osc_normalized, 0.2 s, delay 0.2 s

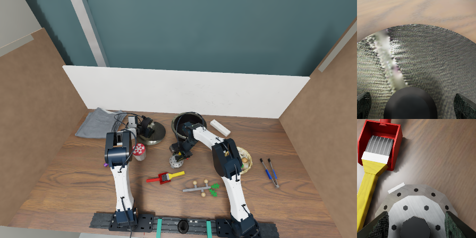R 328 59 74, -36 57 -74, 85 52 -1, 47. L 553 265 43, 65 -38 -66, -48 -87 2, 69. Camera -84 45 882, 67 1 -74, 5 -100 2

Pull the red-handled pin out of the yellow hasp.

[0.011, -0.008, 0.024, 0.004, -0.005, -0.003, -0.04, -0.005, 0.007, 0.023, 0.001, -0.008, 0.002, -0.53]
